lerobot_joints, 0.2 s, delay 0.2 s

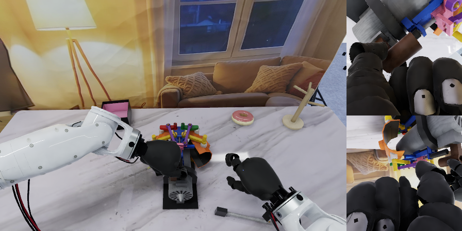R joints -122 -50 88 -122 -51 -11 -8, 380 -162 199, 36 60 -71, -93 14 -34, 25, tips -55 -113 190, -44 -147 200, -50 -116 104, -25 -109 113, -14 -106 108. L joints 30 -48 -9 -92 81 -44 24, 395 -8 178, 1 -25 -97, 5 -97 25, 23, tips -18 119 208, -7 141 206, -23 116 122, -2 109 119, 11 106 111. Camera 88 -19 703, 71 2 -70, 1 -100 -2
{"right_j1.pos": -122.4, "right_j2.pos": -50.3, "right_j3.pos": 88.0, "right_j4.pos": -121.6, "right_j5.pos": -51.3, "right_j6.pos": -10.8, "right_j7.pos": -8.0, "right_grip.pos": 26, "right_thumb_x.pos": -54.6, "right_thumb_y.pos": -113.2, "right_thumb_z.pos": 189.7, "right_index_x.pos": -44.2, "right_index_y.pos": -146.6, "right_index_z.pos": 200.0, "right_middle_x.pos": -49.8, "right_middle_y.pos": -115.8, "right_middle_z.pos": 103.7, "right_ring_x.pos": -25.4, "right_ring_y.pos": -108.6, "right_ring_z.pos": 112.9, "right_little_x.pos": -14.0, "right_little_y.pos": -106.4, "right_little_z.pos": 107.5, "left_j1.pos": 30.2, "left_j2.pos": -48.0, "left_j3.pos": -9.0, "left_j4.pos": -92.2, "left_j5.pos": 80.8, "left_j6.pos": -43.6, "left_j7.pos": 23.6, "left_grip.pos": 25, "left_thumb_x.pos": -18.3, "left_thumb_y.pos": 119.3, "left_thumb_z.pos": 207.9, "left_index_x.pos": -7.3, "left_index_y.pos": 140.9, "left_index_z.pos": 205.6, "left_middle_x.pos": -23.3, "left_middle_y.pos": 116.2, "left_middle_z.pos": 121.6, "left_ring_x.pos": -2.4, "left_ring_y.pos": 109.3, "left_ring_z.pos": 119.1, "left_little_x.pos": 11.2, "left_little_y.pos": 105.9, "left_little_z.pos": 111.2}

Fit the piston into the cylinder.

{"right_j1.pos": -129.8, "right_j2.pos": -46.9, "right_j3.pos": 92.7, "right_j4.pos": -124.0, "right_j5.pos": -50.4, "right_j6.pos": -7.8, "right_j7.pos": -1.4, "right_grip.pos": 29, "right_thumb_x.pos": -53.9, "right_thumb_y.pos": -113.7, "right_thumb_z.pos": 189.6, "right_index_x.pos": -43.9, "right_index_y.pos": -146.1, "right_index_z.pos": 199.7, "right_middle_x.pos": -49.8, "right_middle_y.pos": -115.8, "right_middle_z.pos": 103.7, "right_ring_x.pos": -25.4, "right_ring_y.pos": -108.7, "right_ring_z.pos": 112.8, "right_little_x.pos": -14.0, "right_little_y.pos": -106.4, "right_little_z.pos": 107.5, "left_j1.pos": 29.1, "left_j2.pos": -48.4, "left_j3.pos": -7.4, "left_j4.pos": -92.2, "left_j5.pos": 79.3, "left_j6.pos": -42.4, "left_j7.pos": 22.9, "left_grip.pos": 0, "left_thumb_x.pos": -18.6, "left_thumb_y.pos": 119.4, "left_thumb_z.pos": 207.9, "left_index_x.pos": -7.3, "left_index_y.pos": 141.0, "left_index_z.pos": 205.6, "left_middle_x.pos": -23.3, "left_middle_y.pos": 116.2, "left_middle_z.pos": 121.6, "left_ring_x.pos": -2.4, "left_ring_y.pos": 109.3, "left_ring_z.pos": 119.1, "left_little_x.pos": 11.3, "left_little_y.pos": 105.9, "left_little_z.pos": 111.3}
